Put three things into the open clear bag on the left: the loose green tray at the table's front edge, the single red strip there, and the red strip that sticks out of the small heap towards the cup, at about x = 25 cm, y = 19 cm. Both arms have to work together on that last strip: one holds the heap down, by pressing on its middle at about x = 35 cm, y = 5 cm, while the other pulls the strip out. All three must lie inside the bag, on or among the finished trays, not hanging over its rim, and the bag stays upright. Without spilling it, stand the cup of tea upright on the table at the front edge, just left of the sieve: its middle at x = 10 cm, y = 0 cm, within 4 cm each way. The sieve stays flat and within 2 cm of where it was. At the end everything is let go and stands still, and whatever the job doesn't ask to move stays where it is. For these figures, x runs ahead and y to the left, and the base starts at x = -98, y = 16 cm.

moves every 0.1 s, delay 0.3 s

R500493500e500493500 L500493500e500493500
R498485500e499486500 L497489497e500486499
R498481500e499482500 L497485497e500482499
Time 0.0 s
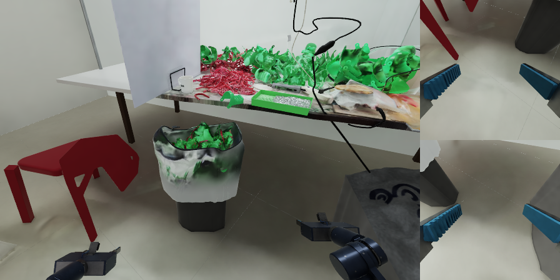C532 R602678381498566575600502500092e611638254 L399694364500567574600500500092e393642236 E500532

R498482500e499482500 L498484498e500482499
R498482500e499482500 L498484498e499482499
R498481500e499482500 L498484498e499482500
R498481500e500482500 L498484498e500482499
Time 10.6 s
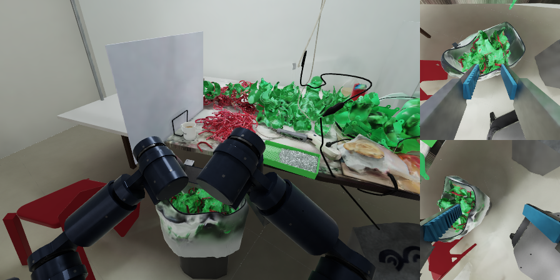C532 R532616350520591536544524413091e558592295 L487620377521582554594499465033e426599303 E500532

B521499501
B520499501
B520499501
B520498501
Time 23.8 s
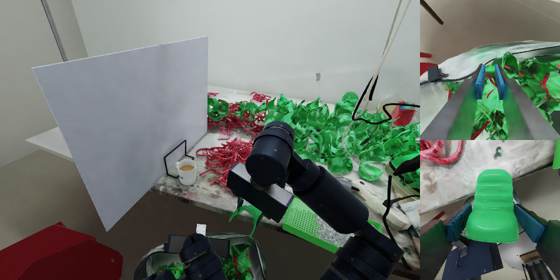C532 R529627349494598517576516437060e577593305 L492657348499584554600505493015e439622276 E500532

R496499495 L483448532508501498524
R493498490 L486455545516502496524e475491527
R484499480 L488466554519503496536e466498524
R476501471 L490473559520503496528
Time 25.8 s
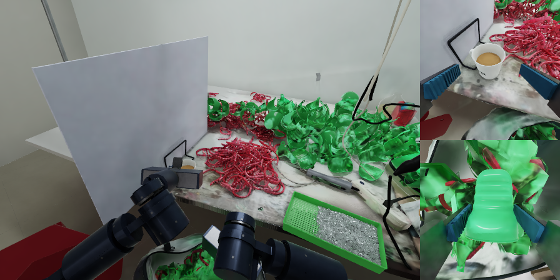C532 R511668330494598517576515437060e575613290 L478615387510555583599500488092e423614294 E500532

R500499500500500500512
hold
hold
hold
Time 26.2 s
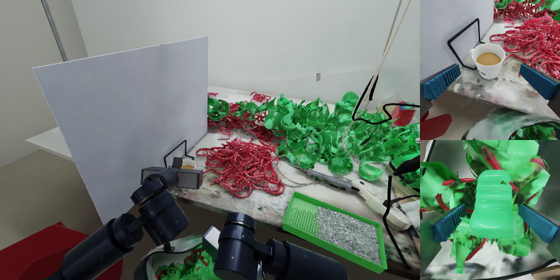C532 R511669330494598517576515437078e575613290 L478615387510555583599500488092e423614294 E500532

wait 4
R500494500 L500504504500499500500
R500488500 L500508508
R500474500 L501515517500497500500
R500462501 L501522524500496500500
R505451508505497499500 L501520525
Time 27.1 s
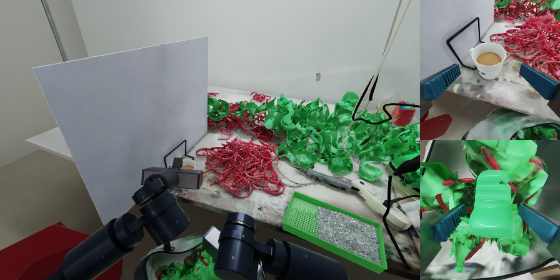C532 R512668330495598517576515437077e575613290 L478616388510555583599500488092e423614294 E500532

R510444515509493497500 L502516524
R514444522511491496500 L502510517
R515445527512491496500 L501506511
R516451536515489495500 L501502505500500499460
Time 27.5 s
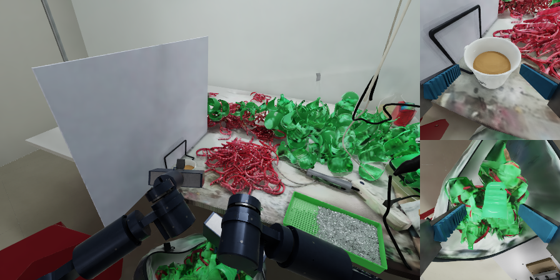C532 R513651332495598521578516440077e574607295 L478625398506555583600500492092e424612295 E500532

R517456543516488494500 L500500501500500499460
R517463549516488494500 L500499500500500500460
R516468554517488494500e514494507 L500499500500500500460
R517471556517488494500e513502503 L500499500500500500460
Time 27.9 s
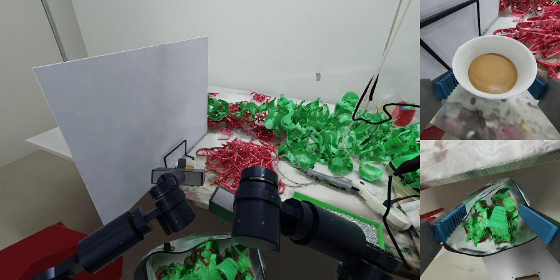C532 R519629345497592538588520457077e577597302 L478627402507555583600500492072e424610296 E500532

R516474555516488495500 L500500500500500500460
R517476556516488495500 L500500500e496497504
R518477558517489494500e520504502 Le496496504
R518479558516489494500e516510498 L500495500
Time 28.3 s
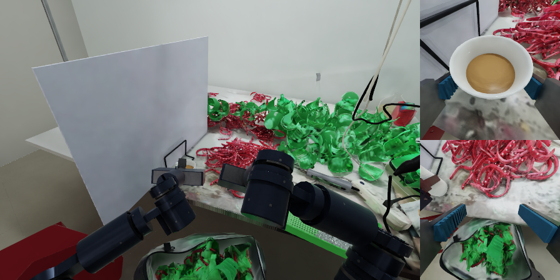C532 R525616367495580559596520481077e583593306 L478627402507555583600500492069e424610296 E500532

R516483557515488495500 L501490500
R517484558516488495495 L502482497
R518485558516489495495e518506498 L504476494
R516488550513491495500e509508497 L504481494
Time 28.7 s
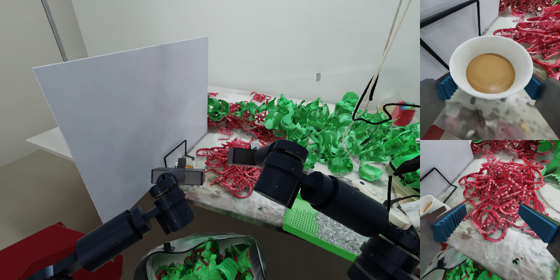C532 R532606392488564576599513504077e592594307 L478627402507556583600499492069e423610297 E500532

R512491541511492496500 L503487496
R508493527508494498500 L502494498
R506496517504497499500 L501498499
R502498508e495503499
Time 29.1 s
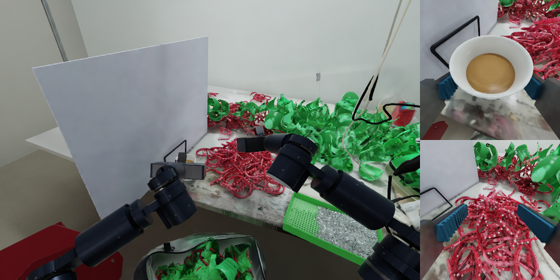C532 R538600414480548585598503522073e599595307 L479619400507556583600499492069e425607298 E500532

R500499502e494505498
hold
hold
hold
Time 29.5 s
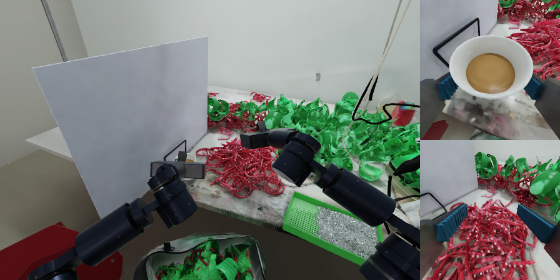C532 R540598421477544587597500526073e601595307 L479618400507556583600499493069e425607298 E500532

hold
hold
L503499498500502500490
L506499496
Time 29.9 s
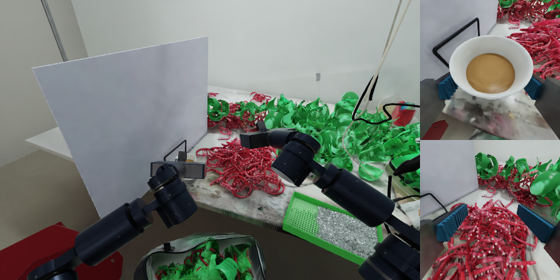C532 R540598421477543587597500526073e600596307 L480618400507556583600499492069e425607298 E500532

L514500490500506500490
L520500485500509500490
L528500480500512500490
L534500476500515500490
L538500473500518500490
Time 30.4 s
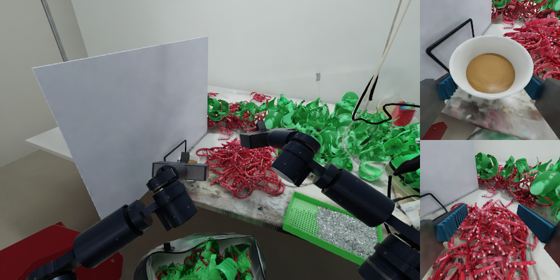C532 R540598421477543587597500526073e600596307 L484618397512556582599499486069e425608298 E500532

L540500471500519500490
L541500472500519500490e504505494
L542500474500520500490e506503495
L544500475499518500490
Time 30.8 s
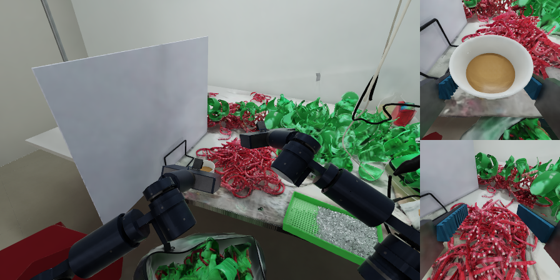C532 R540598421477543587597500526073e600596307 L499618386531556577593500463069e424610296 E500532

L544500477499514500490
L546499480500512499490
L547500483500512499490
L546500486500512500490
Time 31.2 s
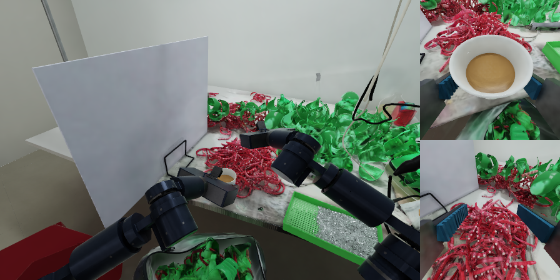C532 R540598421477543587597500526073e600596307 L517618376550556566580500440069e426611295 E500532

L545500488500512500490e522484499
L538500490500511500490e518486499
L531502492500509499490
L519507496500505499490
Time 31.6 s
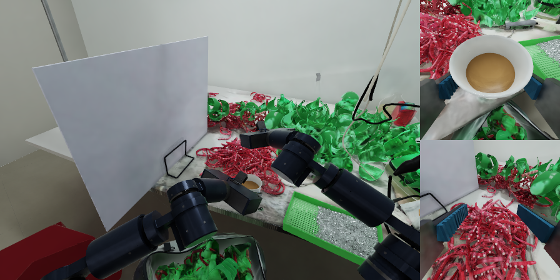C532 R540598421477543587597500526073e600596307 L539619368562556554565501424069e434605296 E500532

L509512498
L503513499
L501512499
L500510500
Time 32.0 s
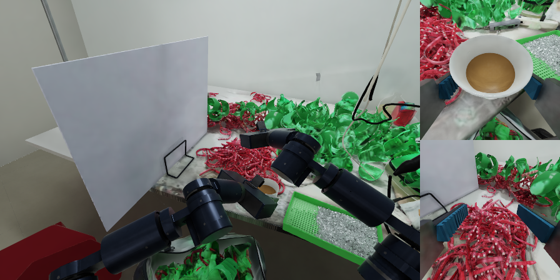C532 R540598421477543587597500526073e600596307 L547622366567556549559500419069e438602295 E500532

L500508500
L500504500
hold
L500500500500500500522
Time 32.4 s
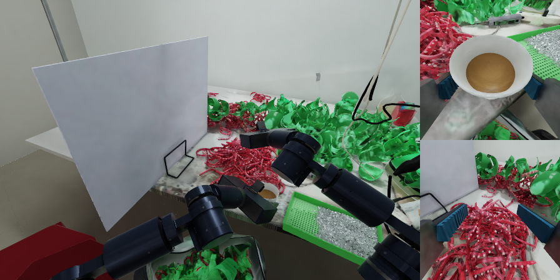C532 R540598421477543587597500526073e600596307 L547626366567556549559500419069e438604294 E500532

L500500499500500500522
L500500499500500500515
hold
hold
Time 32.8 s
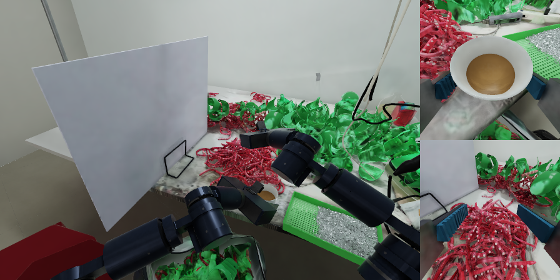C532 R540598421477543587597500526073e600596307 L547627366567556549559500419083e438604294 E500532

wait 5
R500501500500500500492 L496496497
R499503501500500500492 L492492495
R498506504500500500482 L485487490
R497509505500500500484 L480482485
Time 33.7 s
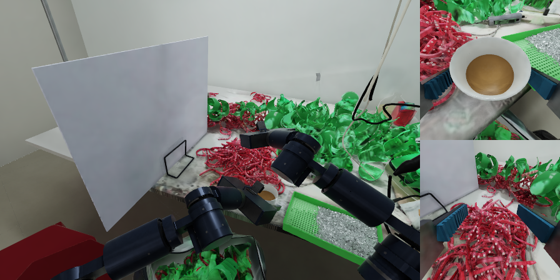C532 R540599421477544587597500526071e600596307 L547626366567555549559500419091e438605294 E500532

R496513507500500500471e487509495 L479483485
R495516508500500500475e484509495 L481484487
R493517507500500500471 L478485493
R494516507500499500478 L475485497500499501500e491506499
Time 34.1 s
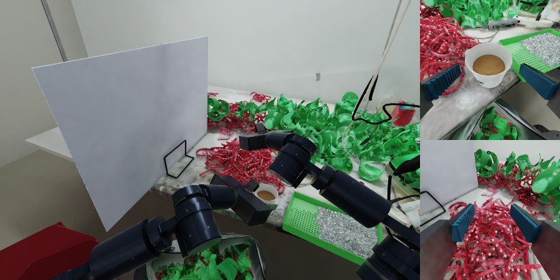C532 R539602423477544587597500526045e599596307 L541620361567555549559500419091e434608294 E500532

R496513506500499500486 L467492514498494502490e493502501
R497511504500500500492 L462499528497490503490
R498511503e492506496 L457503538497489504487
R499511503e492507495 L454504543496489504489
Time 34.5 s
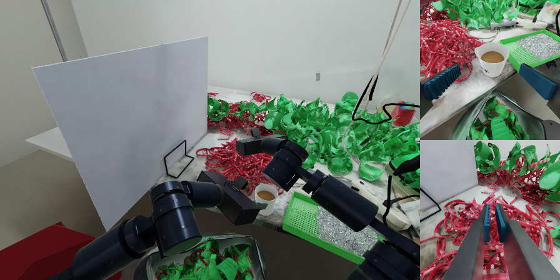C532 R537609426477544587596500526004e594599305 L531614359566556550560500420087e429610295 E500532

R498510502 L453504545496489504487
R499509501 L454503545497489503489
R500507500 L454504545497489503486
R500505500 L455506545496489504489e486478516
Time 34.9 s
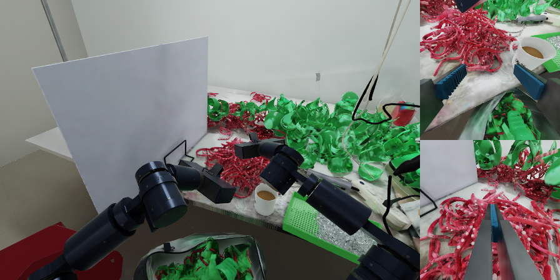C532 R536613427477544587596500526000e591600304 L513615375554562556572499431070e424607299 E500532

R500504500 L465509540497492503482e487480514
R500504500 L474512535499495502484
R500504500 L485511524500498501488
R500503500 L493507514500500500492
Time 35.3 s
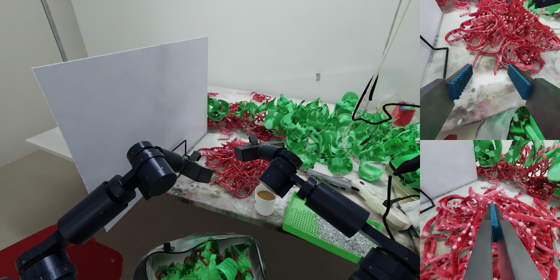C532 R537616428477544587596500526000e591601304 L494619393541568560582500443049e419600304 E500532

L498504506
Re496503498 L499501502
Re496502498
hold
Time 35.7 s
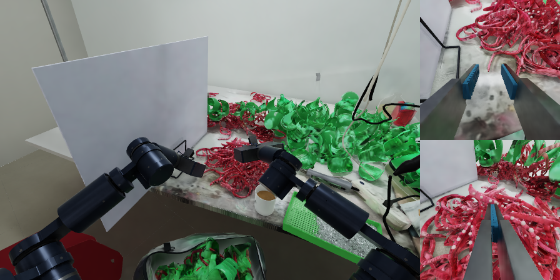C532 R536617428476543587596499527000e591602303 L488623402539569561584501446034e417597306 E500532

hold
hold
hold
R500501500 L502503503
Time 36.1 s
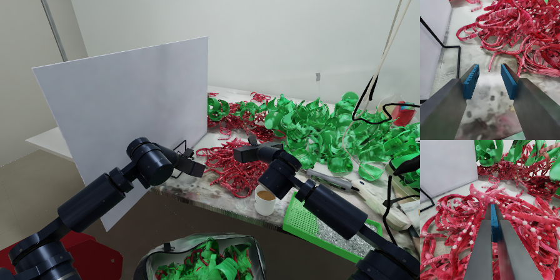C532 R536617428476543587596499527000e590603303 L488623402539569561584501446033e417597306 E500532

L504507505500501500500
L508515511500503499500
L511521516500504499500
L511519515
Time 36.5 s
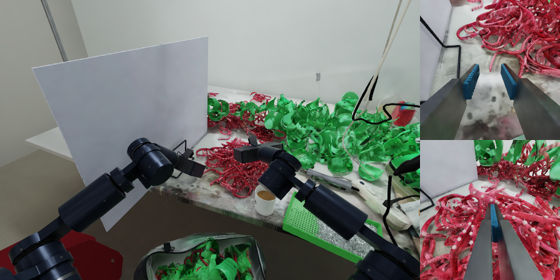C532 R536617428476543587596500527000e590603303 L488625403539569561584501445033e417596306 E500532

L511515513
L509510510
L506506507
L503503503500500500467
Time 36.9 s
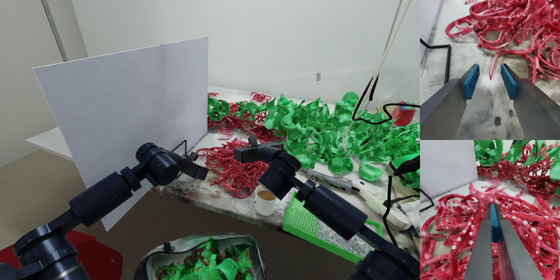C532 R536617428476543587596499526000e590603303 L492633409542569559582500442033e420593307 E500532

L501500501500500500467
L500499500500500500485
hold
hold
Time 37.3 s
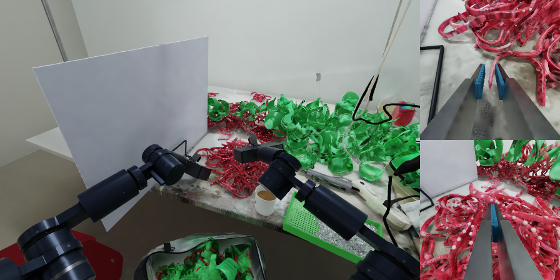C532 R536617428476543587596499526000e590603303 L494635412542569559582500442010e424589308 E500532

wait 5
L496499496500499500498
L492499493500498500498
Re495503498 L486500489500497500498e480517498
Re495503497 L484499486500497500498e478519497
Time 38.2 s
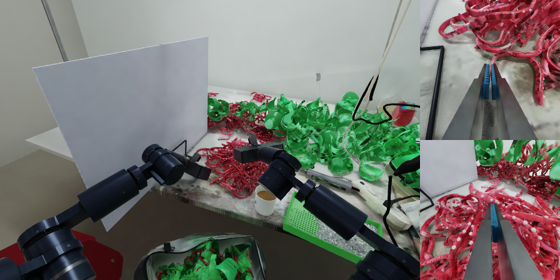C532 R536617428476543587596499526000e590603303 L494635412542569560582500442003e423590308 E500532

L484501483499497501498
L486499481499496501498
L488495474500495500498
L490493469500494500498
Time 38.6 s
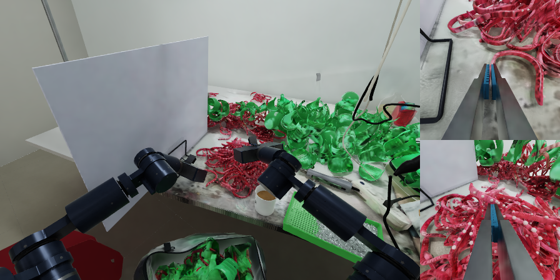C532 R536617428476543587596499527000e589603302 L489633406540568561584499446003e416598306 E500532

L498489467500496501498
L505483468
L507486477
L505491486
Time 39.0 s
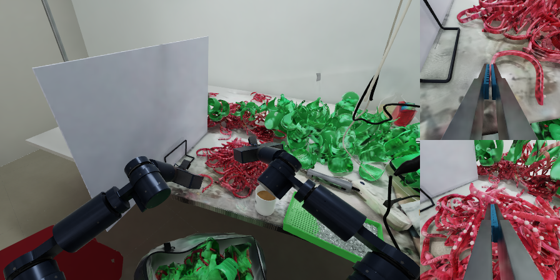C532 R536617428476543587596500527000e589603302 L485630393535569564588499453003e413606302 E500532

L502496494
L501498498
hold
hold
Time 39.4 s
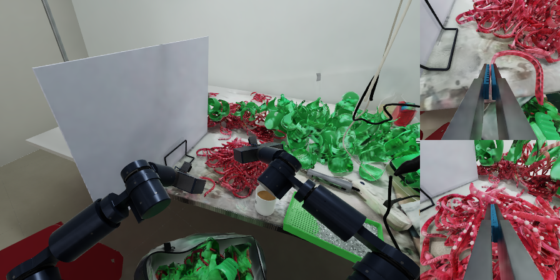C532 R536618428476543587596500527000e588603302 L487626387534569564588500453003e414608301 E500532

R500498500 L499500494
R500496500 L498501489500499501498
R500491499 L496503475500498502498
R501487498 L493504464500498503498
R503483495500500500514 L491507452500497505498e511525476
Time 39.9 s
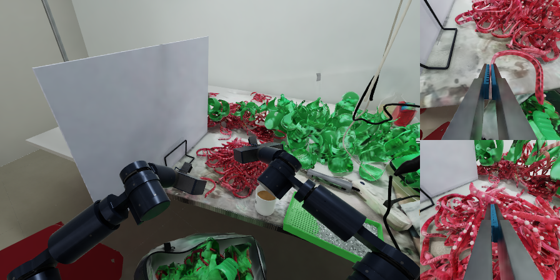C532 R536618428476543587596499526000e588603302 L487625385534569564588500453003e414610300 E500532

R505480492500500500508 L490509443499496506498e518529469
R508482487500500500515 L494517444499497505498
R510484483500500500514 L497523451500497505498
R513485480500500500524 L504534465500498503498e511527461
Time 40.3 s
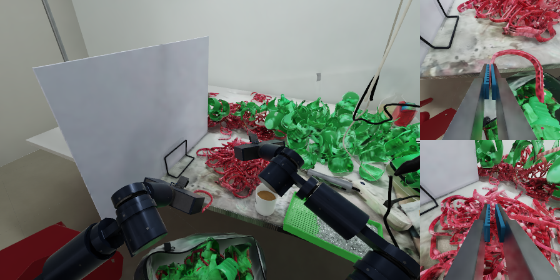C532 R537613426476544587596499527008e590603302 L484628368527571566590505457003e416617293 E500532

R514485478500500500520 L510542478e510528455
R514487480500501500521 L514548486
R512488482500500500515 L515550491
R509491486500500500513 L511543494e505513469
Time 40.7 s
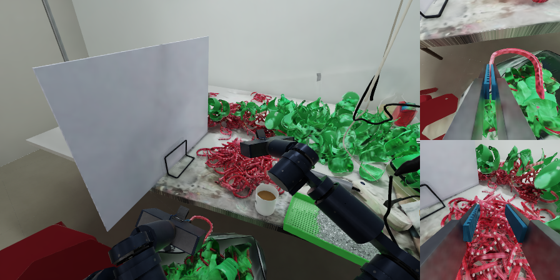C532 R541605418476543587596499527040e594606302 L484639351521572566591510460003e420628279 E500532

R507493489500500500508 L507535496e510512467
R505494492500500500505e510499500 L504526497
R503496496e510497501 L502519499
R502498499 L501514500e509503482
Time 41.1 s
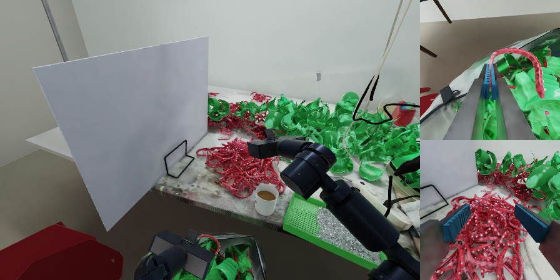C532 R546600411476543587596499527067e598608300 L490660347521572566591510460003e421636265 E500532

L500512500e512503478
L500507498
L500502499
L500500500499500500514
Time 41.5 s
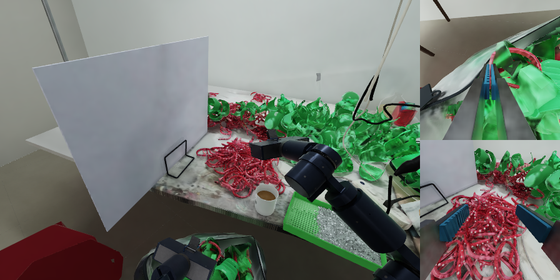C532 R547601410477544587596499526069e600609300 L491665347521572566591510460003e423637259 E500532

L500500500500500500513
L500500500500500500505
hold
hold
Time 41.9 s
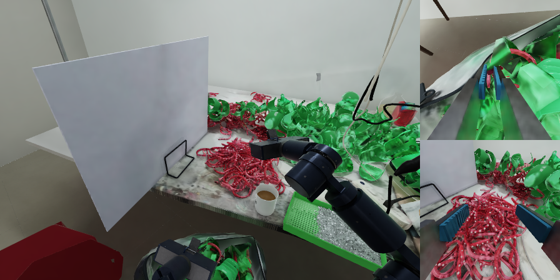C532 R547600410477544587596499526069e600609300 L491667347522572566591509460013e424638257 E500532

hold
hold
hold
hold
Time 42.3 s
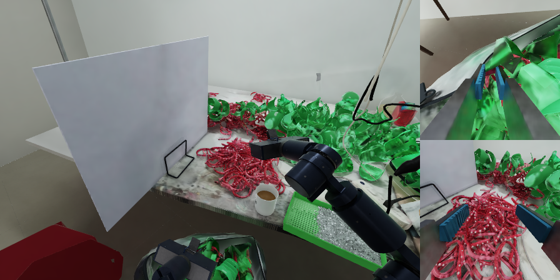C532 R547600410477544587596499526069e600609300 L491667347521572566591509460015e424638257 E500532

hold
L500493500
L500486500
L499469501
L497456501e522491503
L490444504500500500529e523487509
L482438506500499500529
L482442508500500500532
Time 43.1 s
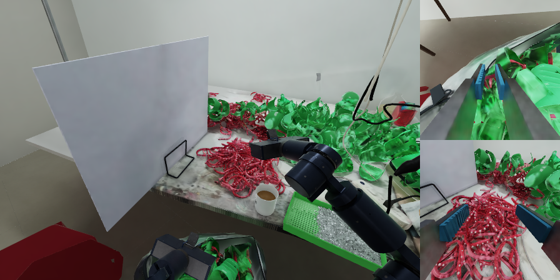C532 R547600410477544587596499526069e600609300 L490658347521572566591510460015e427636259 E500532

L484451507500500499519
L489467505500500499511
L494479503500500500506e495491521
L497491501e492495516
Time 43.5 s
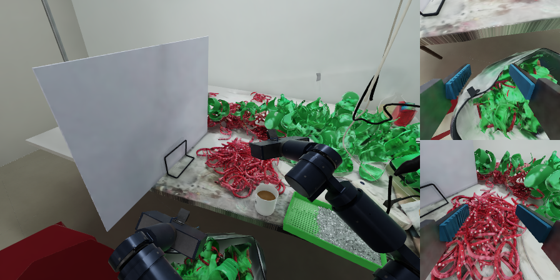C532 R547600410477544587596499526069e600609300 L483634350521572566591510460062e435630266 E500532

L499497501
hold
hold
hold
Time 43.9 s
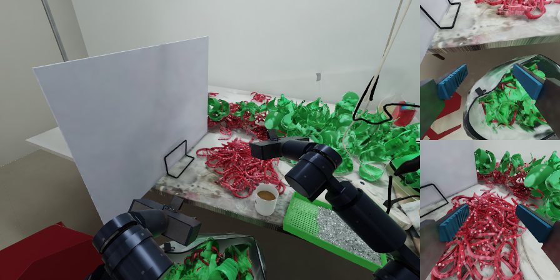C532 R547600410477544587596499526069e600609300 L480627351521572566591510460070e435626273 E500532

hold
hold
hold
hold
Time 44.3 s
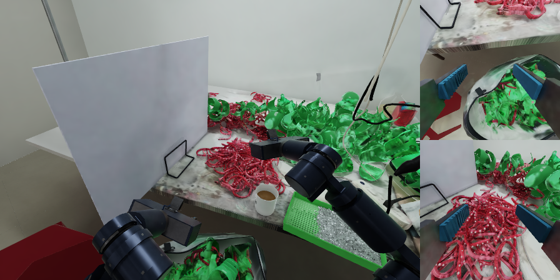C532 R547600410477544587596499526069e600609300 L480627351521572566591510460070e435627273 E500532

hold
hold
hold
hold
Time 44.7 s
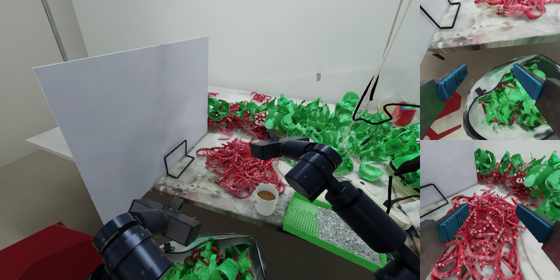C532 R547600410477544587596499526069e600609300 L480627351521572566591510460070e435627273 E500532

hold
hold
hold
hold
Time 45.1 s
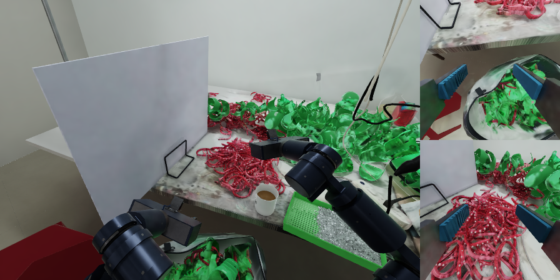C532 R547600410477544587596499526069e600609300 L480627351521572566591510460070e435627273 E500532

done
